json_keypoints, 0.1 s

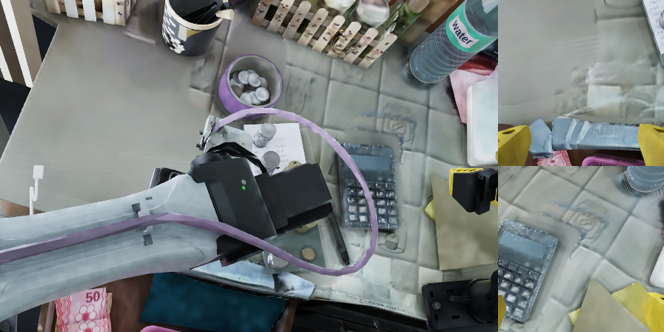R 190 -347 146, 60 19 -78, 30 -96 0, 93. L 154 75 120, 37 -5 -93, -26 -96 -5, 74. Camera 4 192 722, 30 -29 -91, -9 -96 27
{"right": {"points": [117.8, -369.4, 239.8, 173.0, -292.6, 146.7, 206.6, -400.8, 146.3]}, "left": {"points": [109.3, 80.3, 231.6, 141.1, 29.1, 117.7, 166.0, 119.9, 122.8]}}

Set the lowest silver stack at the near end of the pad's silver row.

{"right": {"points": [117.7, -369.3, 239.6, 172.9, -292.0, 146.6, 206.7, -401.3, 146.1]}, "left": {"points": [120.0, 109.1, 242.3, 144.6, 43.6, 129.3, 178.9, 152.7, 131.4]}}
